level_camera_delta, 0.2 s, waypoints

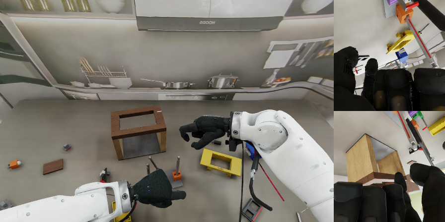R 79 496 372, -61 64 -46, 54 -9 -84, 15, tips -15 -136 175, -15 -164 175, -15 -132 119, 0 -126 108, 13 -127 98. L 32 602 236, 52 84 -15, 73 -34 60, 20, tips -8 140 187, -8 170 181, -9 142 118, 2 139 106, 16 129 87. Camera 694, 1 69 72, 100 -1 0

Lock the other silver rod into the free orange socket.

R479496494513472486503t500500500i500500500l500500500 L488524465499491486502t501501500i500499500
